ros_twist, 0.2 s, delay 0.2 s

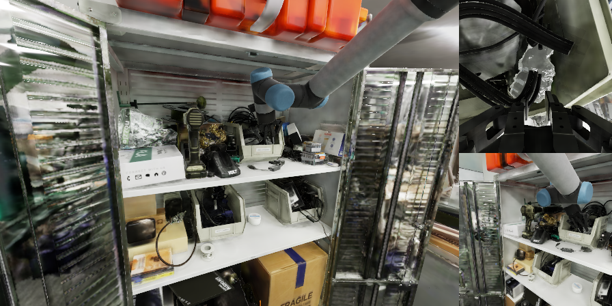R 830 -90 426, 29 -44 -85, -31 -89 35, 21. Camera 183 437 527, 87 -45 -20, -45 -89 2

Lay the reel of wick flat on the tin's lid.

twist: {linear: {x: -0.070, y: -0.006, z: 0.009}, angular: {x: 0.24, y: -0.33, z: 0.18}}
gripper: {position: 0.021}
